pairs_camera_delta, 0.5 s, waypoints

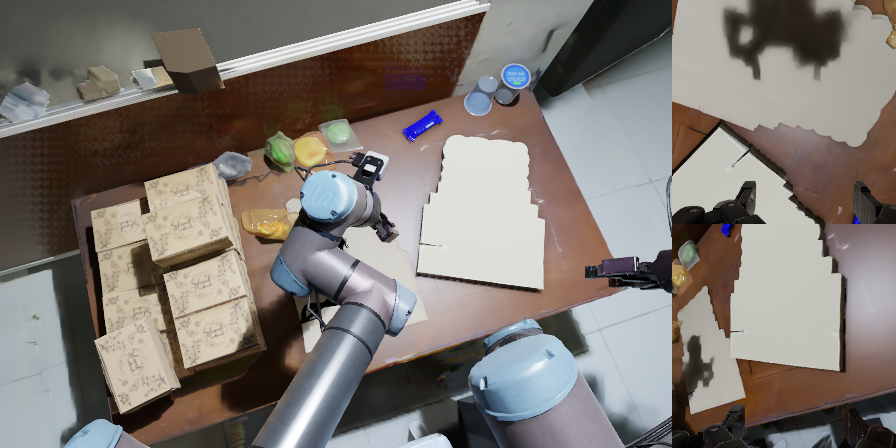R 502 103 941, -57 17 81, 81 27 51, 79. L 84 -26 1001, 32 5 94, -59 -77 24, 79. Camera 1146, 0 -30 -95

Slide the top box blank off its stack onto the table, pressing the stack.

R: position x=-1 y=+0 z=+1 rotation rx=-0.1 ry=-0.2 rz=+0.1 grip=+1 | L: position x=-3 y=-1 z=-7 rotation rx=-0.1 ry=+0.1 rz=+0.0 grip=+1
